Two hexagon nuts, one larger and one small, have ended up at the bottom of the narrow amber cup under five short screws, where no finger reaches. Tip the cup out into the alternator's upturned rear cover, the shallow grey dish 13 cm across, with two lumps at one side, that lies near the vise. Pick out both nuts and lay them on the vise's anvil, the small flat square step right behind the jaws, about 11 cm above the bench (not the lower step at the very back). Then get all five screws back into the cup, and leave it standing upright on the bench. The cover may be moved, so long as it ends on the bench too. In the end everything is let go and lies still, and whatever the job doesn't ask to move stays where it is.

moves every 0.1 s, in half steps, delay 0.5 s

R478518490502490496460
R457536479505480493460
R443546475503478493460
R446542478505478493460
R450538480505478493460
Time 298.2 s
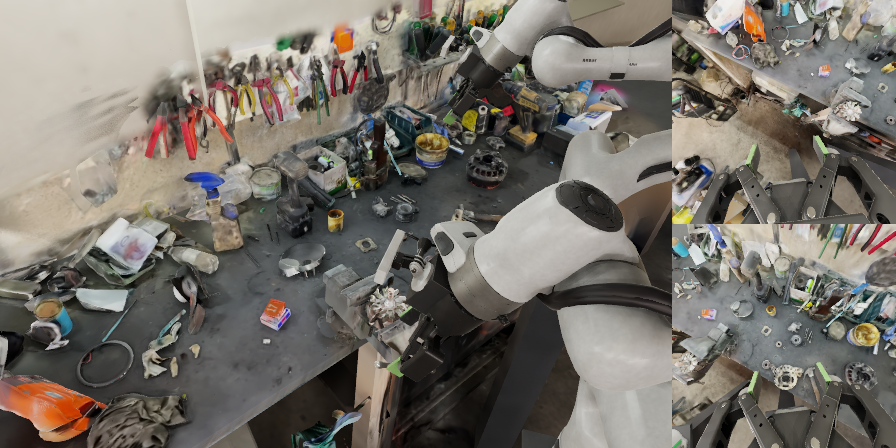C540 R574651533455588515529499596087e714609477 L527652359454588515529498596087e675609334

R448538479504478495462
R448540479503478493471
R450538480503478493480
R448538479505478493489
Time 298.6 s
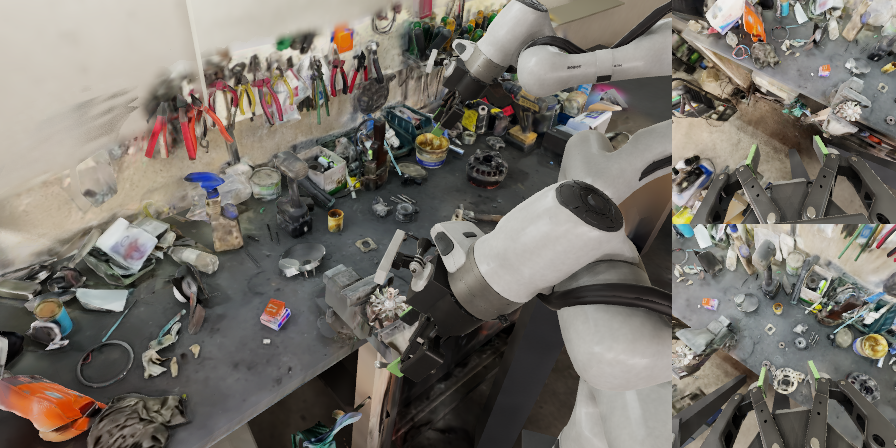C540 R566658529457590511516495599063e708601483 L527652359454588515529498596087e675609334

R447538481504478495500
R448540479503478493500
R448538479503478493500
R446540478503478493500
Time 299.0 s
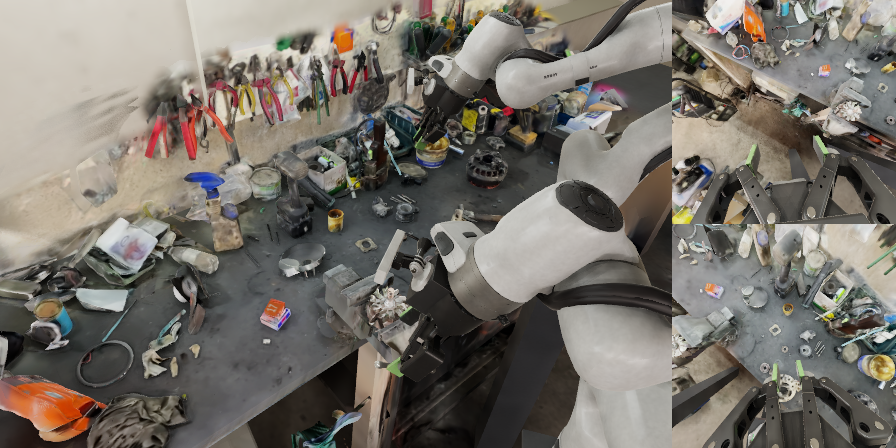C540 R557666525460591508501492600031e699594490 L527652359454588515529498596087e675609334

R448542479504478495500
R447542477502478495500
R465524485502488496500
R464526487502488496500
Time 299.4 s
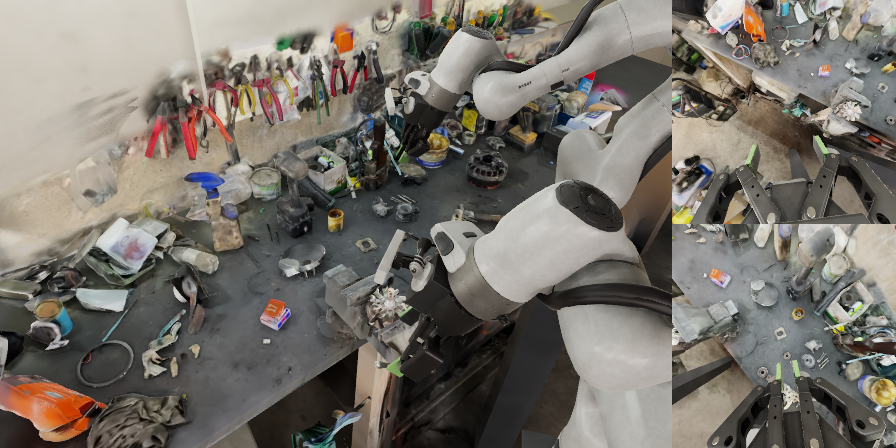C540 R546675520464593504482489598020e682586496 L527652359454588515529498596087e675609334

R460532482504482495500
R446550474503478493500
R458534486502486496500
R465528489502486496500
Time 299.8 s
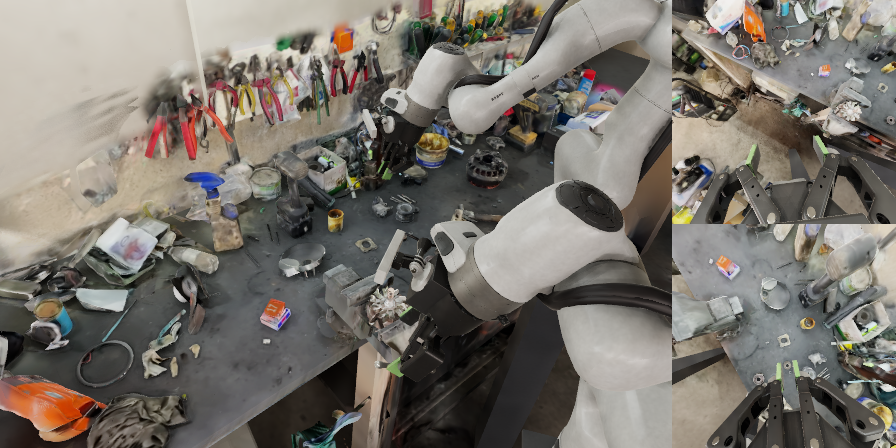C540 R536684515468595502467487593020e666582499 L527652359454588515529498596087e675609334

R466536483502480495500
R450552476503478493500
R445556480503478493500
R453550482503478493500
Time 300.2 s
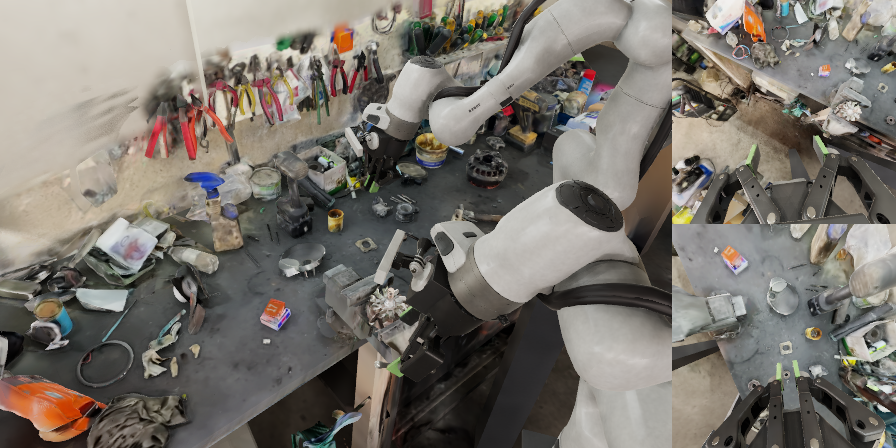C540 R527692511472596501455486588020e653582499 L527652359454588515529498596087e675609334

R462544483503480493500
R462546481503478493500
R463552484503476493500
R469544486502480495500
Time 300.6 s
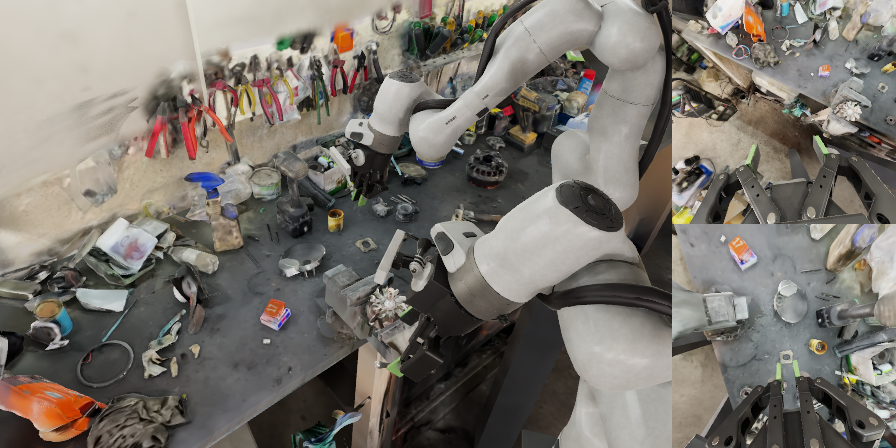C540 R519700507476597499442486580020e639583497 L527652359454588515529498596087e675609334

R468548488502482495500
R469550486504480495500
R467556485503482493500
R475534491502490496500
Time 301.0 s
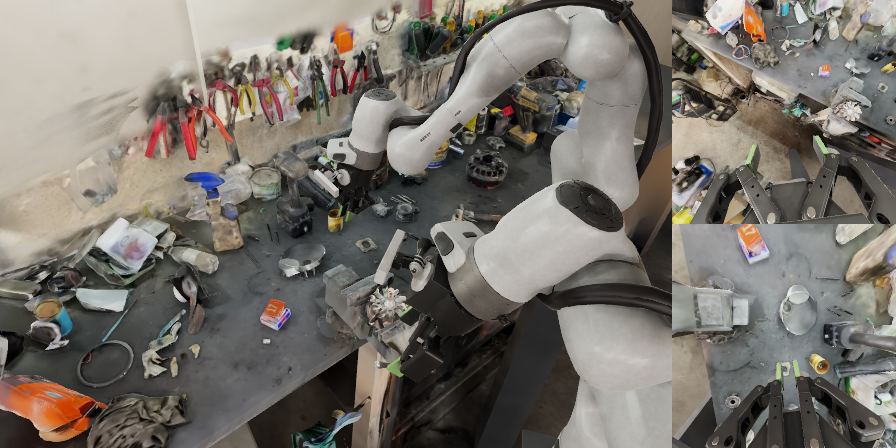C540 R512711504481598499429487569020e625587495 L527652359454588515529498596087e675609334

R482520496502492496500
R489520495502490496500
R484530491502490496500
R483528495501492498500
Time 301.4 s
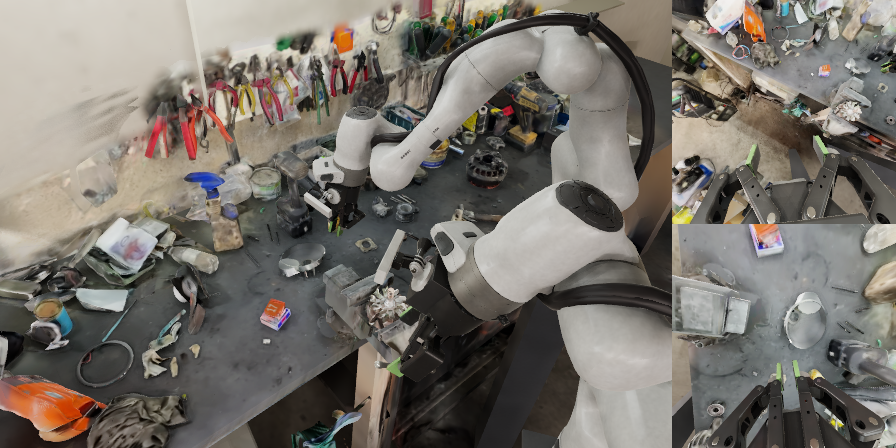C540 R506721501486599499419489557020e614593493 L527652359454588515529498596087e675609334

R487516499501494498500
R490512498501494498500
R493514495501494498500
R493514497501496498500
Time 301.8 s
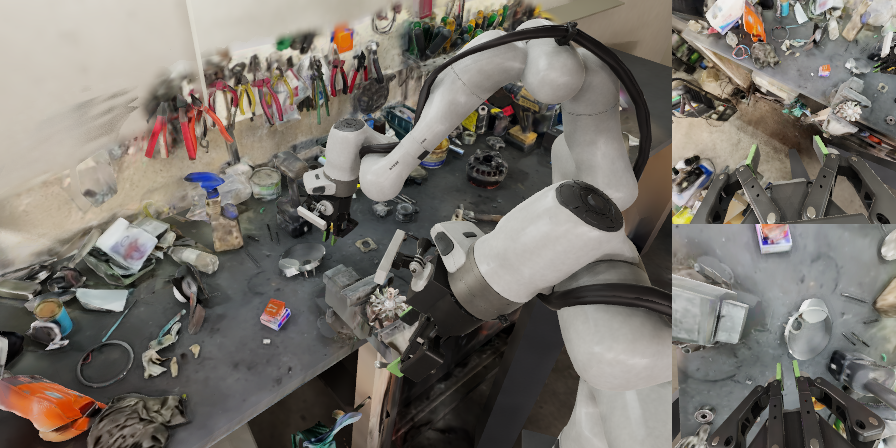C540 R502727499489599500415490551020e608597492 L527652359454588515529498596087e675609334

R492512499501496498500
R490510498501496498500
R495508498
hold
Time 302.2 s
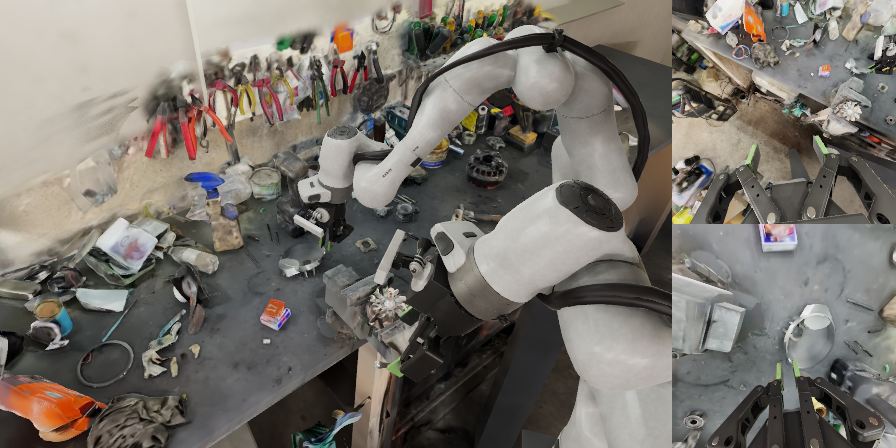C540 R500731498490599500412491547020e604600492 L527652359454588515529498596087e675609334

hold
hold
hold
R496512498499498502500
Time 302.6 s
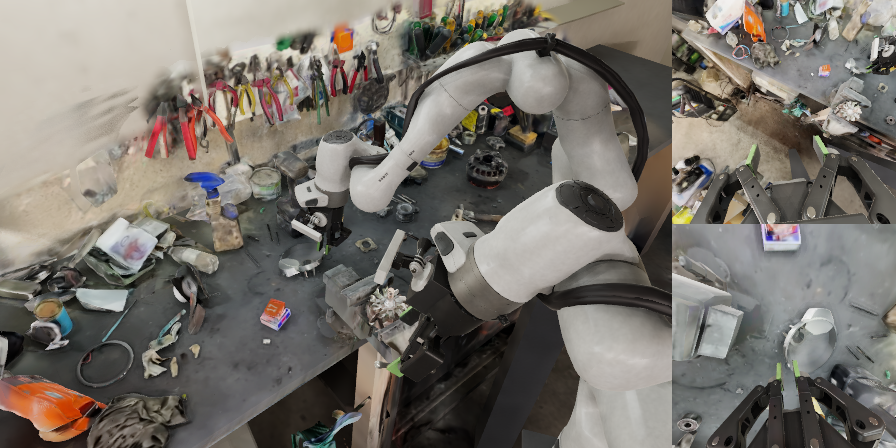C540 R498733498491600500411492545020e602602492 L527652359454588515529498596087e675609334

R493522495498496504500
R493528497
R495526498
R496516498
R496510498
R498506499499500502480
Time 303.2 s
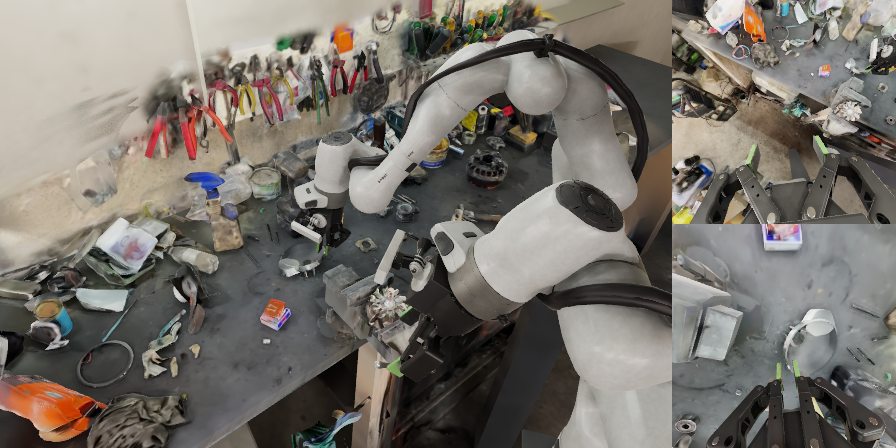C540 R498734498491600500411492544020e601602492 L527652359454588515529498596087e675609334

R498504499499500502480
R499504497499500502483
R499502497500500500492
R498500499500500500493
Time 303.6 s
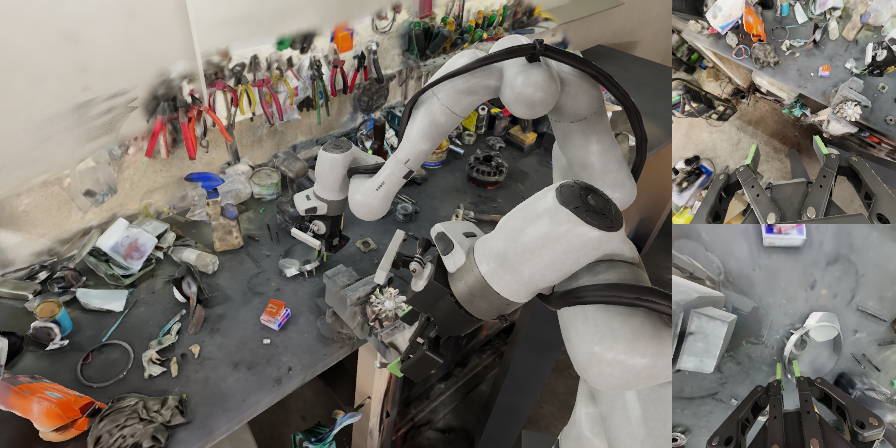C540 R497739497490599499410491543020e598605492 L527652359454588515529498596087e675609334

R500500500500500500493
R498494499
R500488500
R500474500
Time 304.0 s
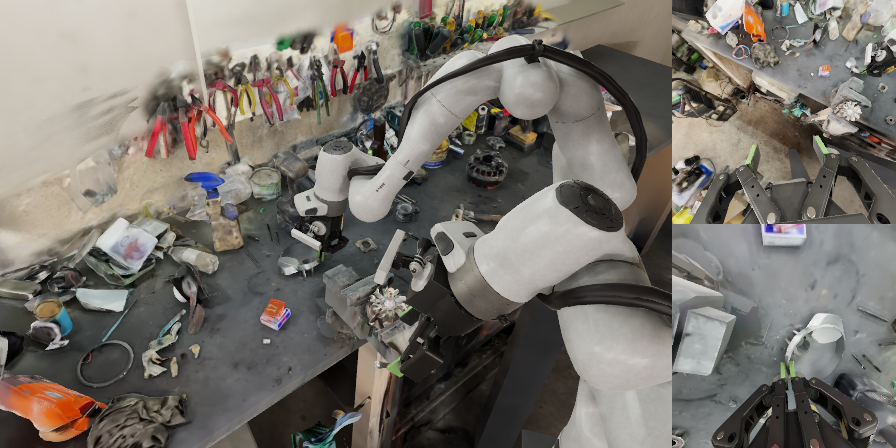C540 R497740497489599499410490543008e598605492 L527652359454588515529498596087e675609334

R503464499
R504474500
R504492502
R503504503
hold
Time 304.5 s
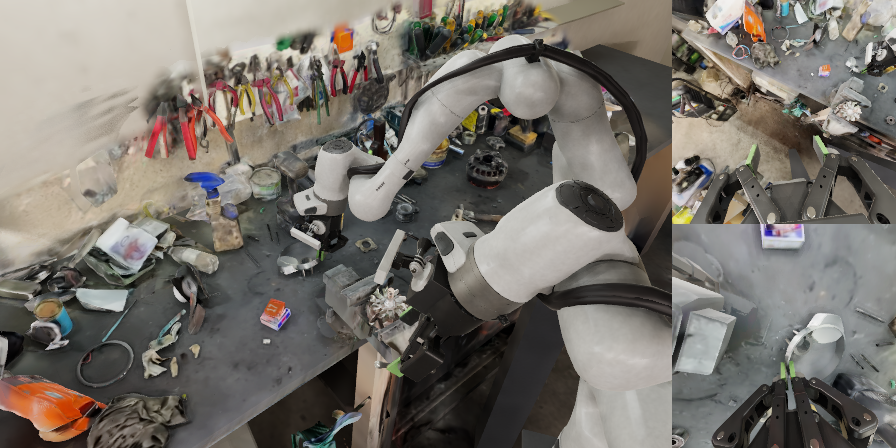C540 R497738497489599499410490543008e599605492 L527652359454588515529498596087e675609334

hold
hold
R508490501500516500493
R517482501500532500493
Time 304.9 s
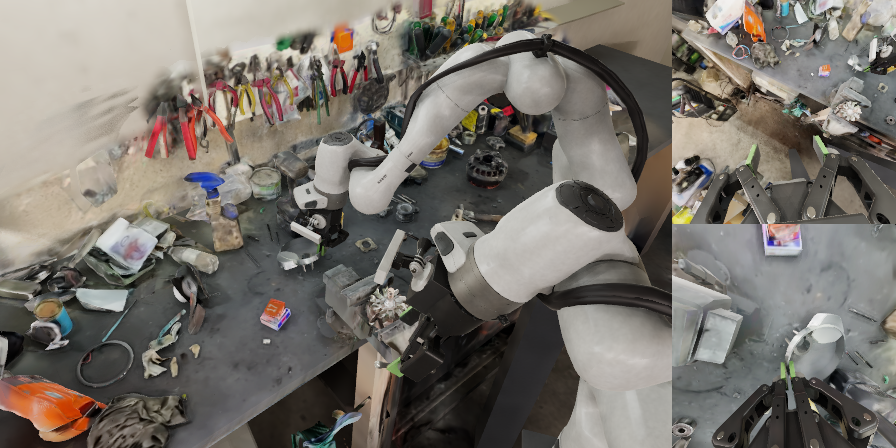C540 R497734497489599499410491543008e601603492 L527652359454588515529498596087e675609334

R527480499500536500493
R529486498500536500493
R528492501500536500493
R526492501500536500493
R529490499500536500493
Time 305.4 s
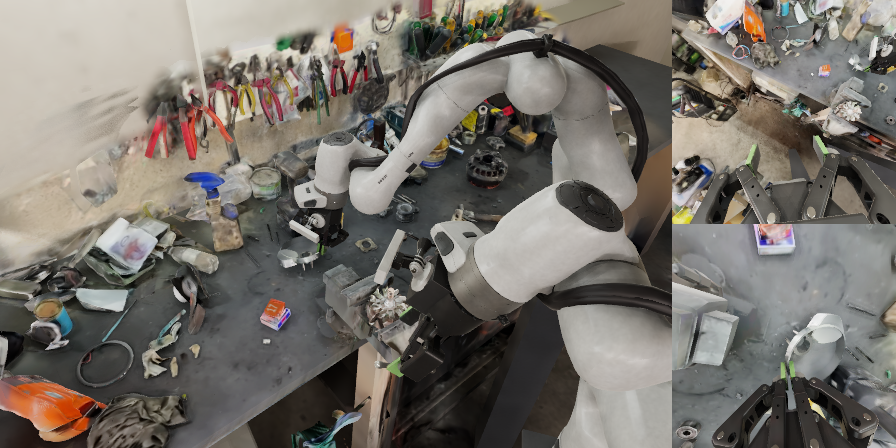C540 R498733497489599500414490551008e602602492 L527652359454588515529498596087e675609334

R530490500502536501493
R532492501502536501493
R531494498500536500493
R532496497500536500493
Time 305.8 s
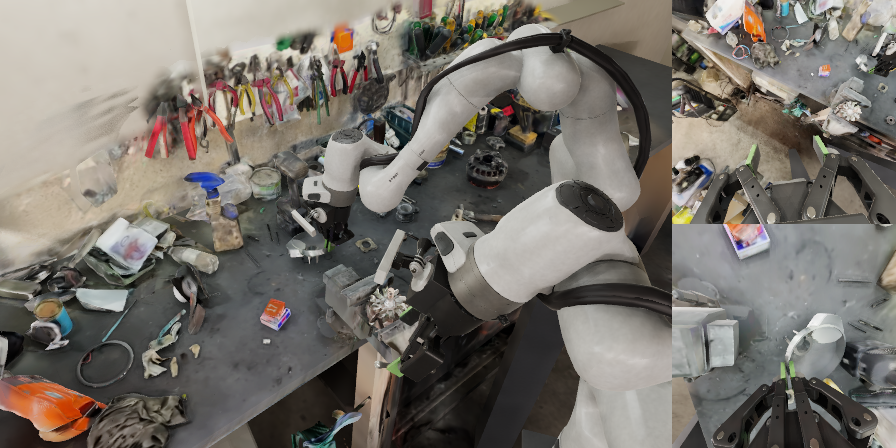C540 R503730497489599502432491572008e606598490 L527652359454588515529498596087e675609334

R532496497501536498493
R536496494501536498493
R533496495500536500493
R534498493502536501493
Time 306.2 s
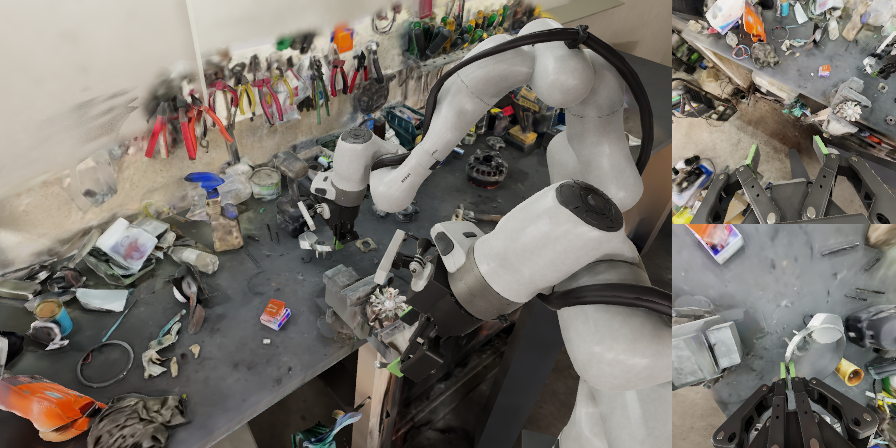C540 R508729497490599505451490587008e610596488 L527652359454588515529498596087e675609334

R533500490502536501493
R530500487500536500493
R529500489500534500493
R530500487501534498493
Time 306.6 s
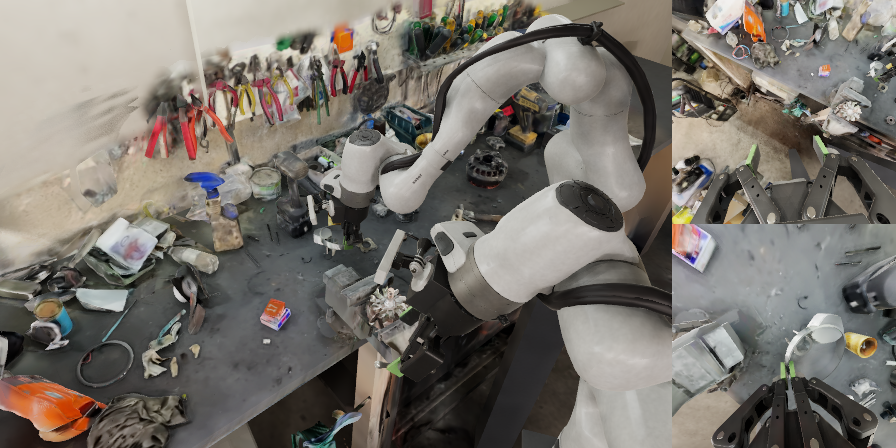C540 R515728496493599508480491598008e614593487 L527652359454588515529498596087e675609334

R530502482501536498493
R530502482500536500493
R528504486502536501493
R527504483502536501493
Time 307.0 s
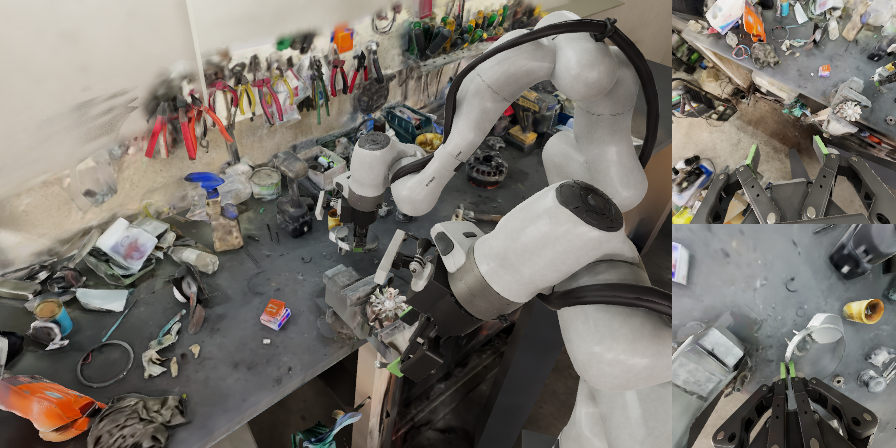C540 R522728494494599510508491599008e618591486 L527652359454588515529498596087e675609334

R523506482500536500493
R524506484500536500493
R524506486500536500493
R522508484501536498493
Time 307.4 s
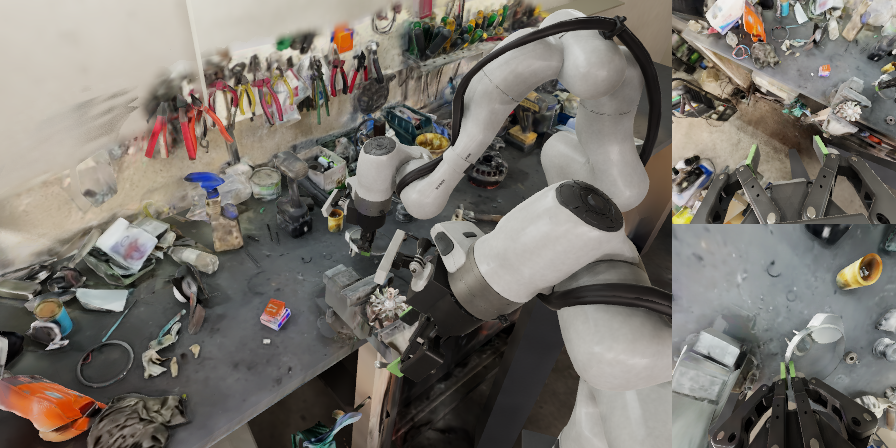C540 R527728490498599511534491593008e620590485 L527652359454588515529498596087e675609334

R522508486499536497493
R518510488498536499493
R517512490500536500493
R517516492500536500493
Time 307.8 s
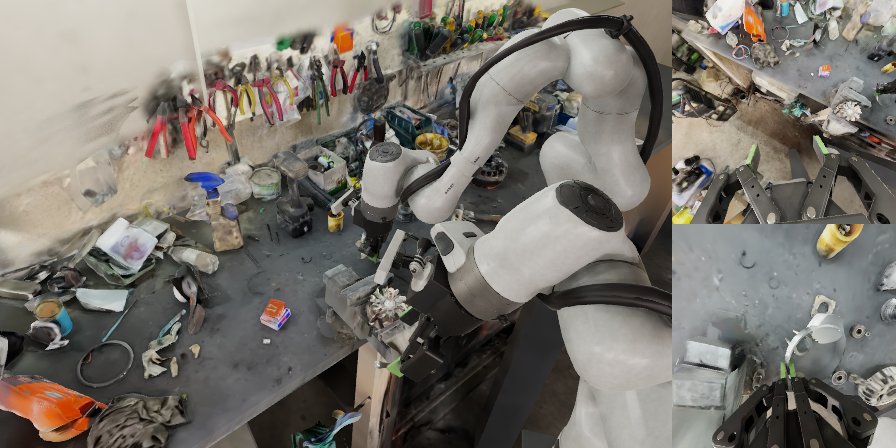C540 R532730487500599511559491580008e622589484 L527652359454588515529498596087e675609334

R515516491500536500493
R514518498500534500493
R512518499500530500493
R507516499500522500493
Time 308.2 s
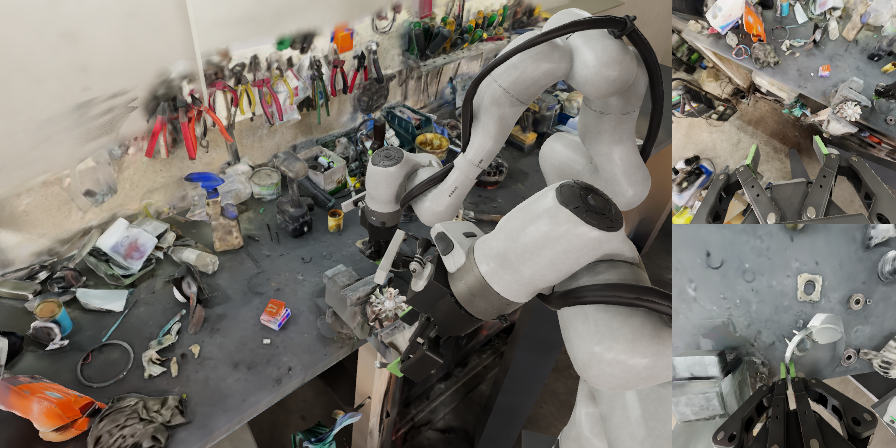C540 R536731484504599511578491561008e623589483 L527652359454588515529498596087e675609334

R502516501500510500493
R501514498
R499516497
R499514497
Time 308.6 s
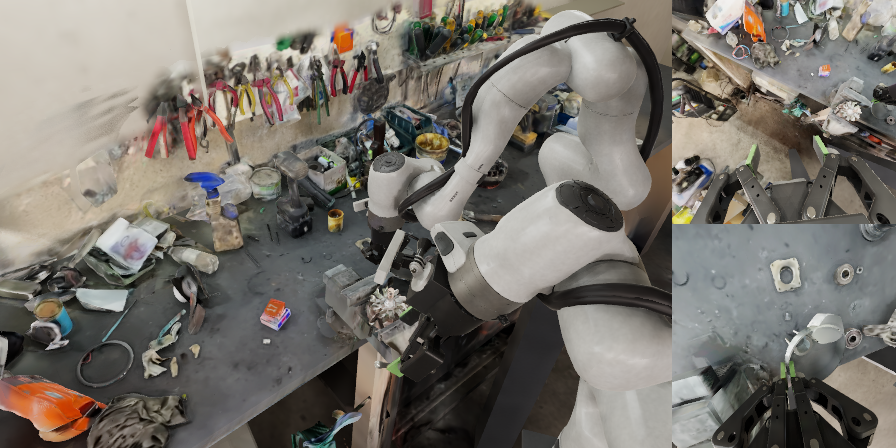C540 R539735483506599510592490539007e622590482 L527652359454588515529498596087e675609334

R498512499
R500508500
R500504500
hold
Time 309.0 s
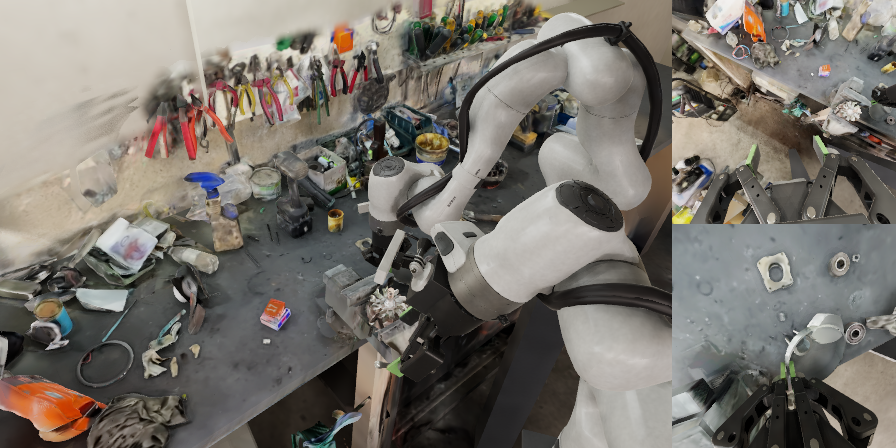C540 R540737483507599510594490532007e620591480 L527652359454588515529498596087e675609334

hold
hold
hold
R498500499500500500514
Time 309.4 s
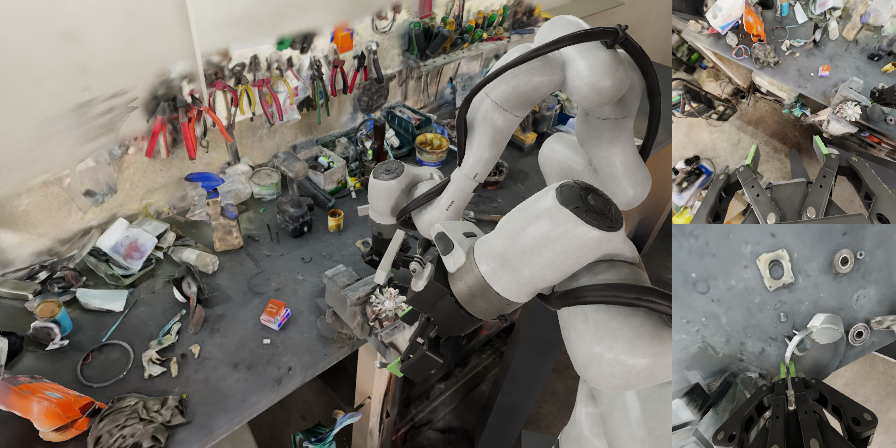C540 R540739483507599510594490532007e619592480 L527652359454588515529498596087e675609334

R498500499500500500513
R500500500500500500513
hold
R501488498
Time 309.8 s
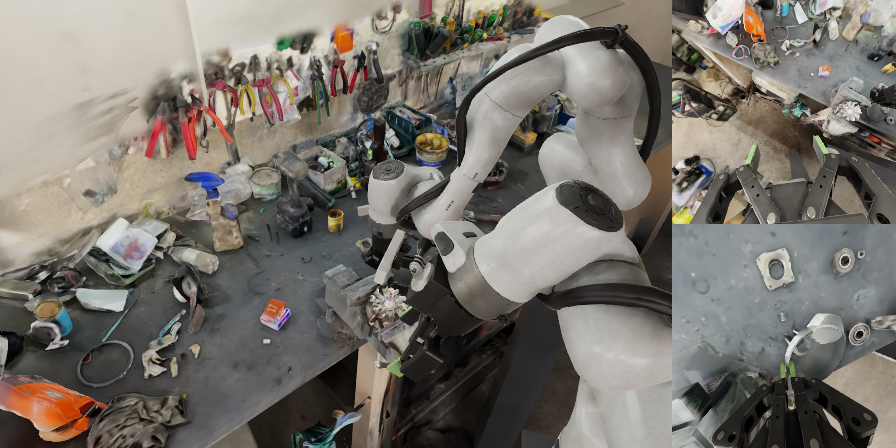C540 R540739483507599509594490532007e619592480 L527652359454588515529498596087e675609334

R499476497
R492452503502498501539
R487436510505498502539
R469454530515498506536
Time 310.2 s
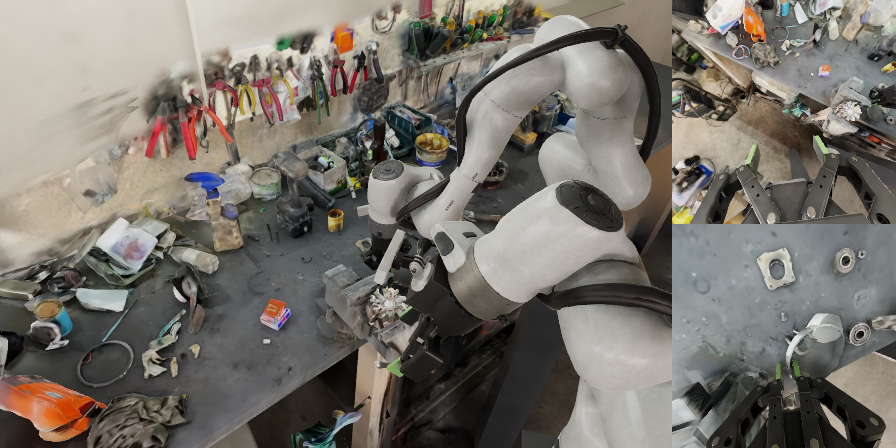C540 R540739483507599509594490532021e619592480 L527652359454588515529498596087e675609334

R459484548522496510527
R455506552524496510519
R455500548523496512511
R451492551523496512500
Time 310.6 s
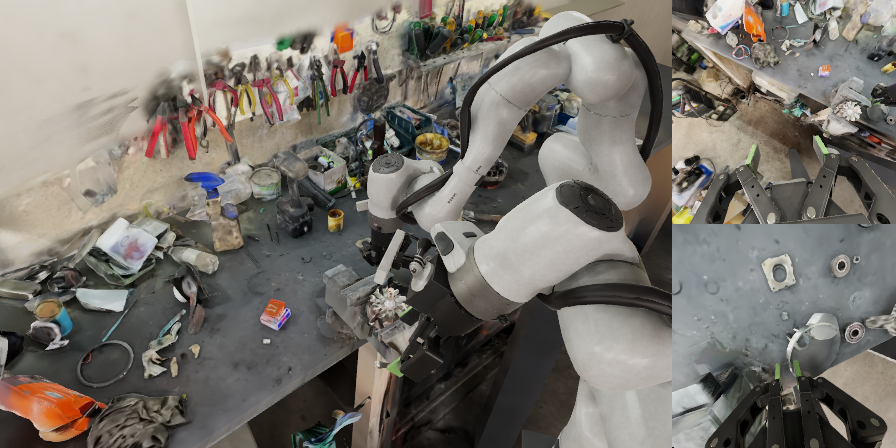C540 R538733483506599509594491533027e621590481 L527652359454588515529498596087e675609334

R455494552523496512500
R455498552525496513500
R454496554526496516500
R463496545523496512500
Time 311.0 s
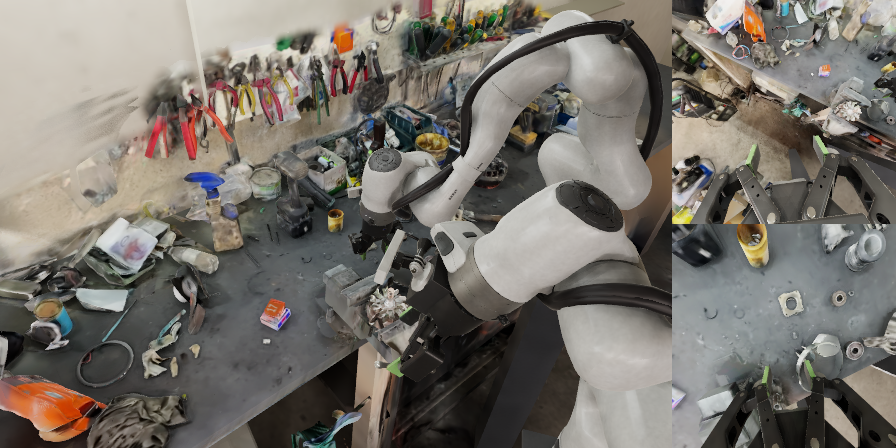C540 R531730491500598521594492535057e621590482 L527652359454588515529498596087e675609334

R466498548525496513500
R463494554528494517500
R473496541520496513500
R480498541520496513500
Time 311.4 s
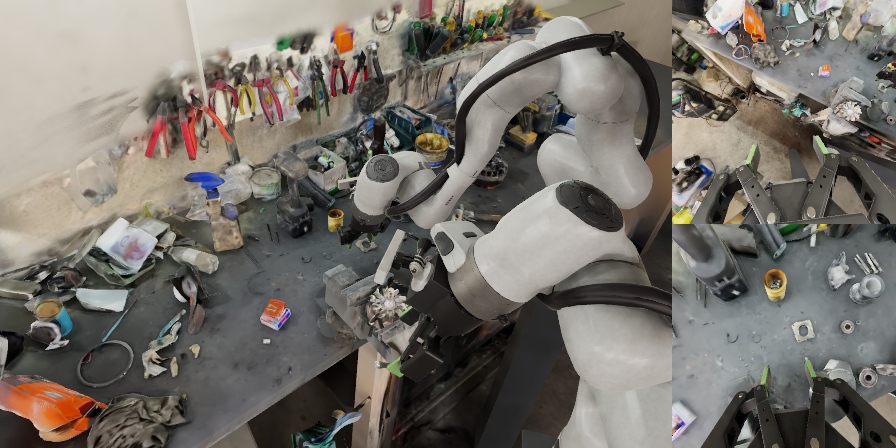C540 R521728503490592538593495537059e617593477 L527652359454588515529498596087e675609334

R477494551528494515500
R477496562535492520500
R485500554533494519500
R491494531519496513500
